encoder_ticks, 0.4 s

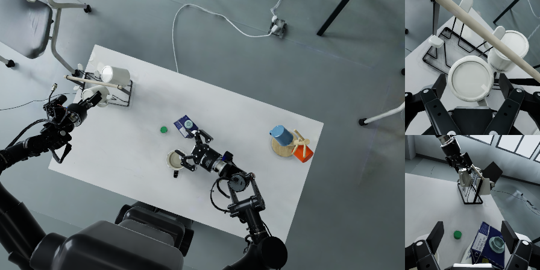R joints 48 -29 27 73 41 14 -34, 413 -19 214, 26 92 -28, 94 -17 29, 86. L joints -93 52 48 -90 9 17 10, 466 388 134, 65 9 -76, 55 -74 39, 86. Camera 397 -110 1208, 6 2 -100, 32 -95 0
2591,1723,2354,2881,2514,2212,1659,86,987,2637,2596,1026,2151,2246,2159,86

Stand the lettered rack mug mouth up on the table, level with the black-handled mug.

2918,1803,2202,2846,2490,2207,1542,87,1029,2598,2583,1093,2136,2219,2138,56
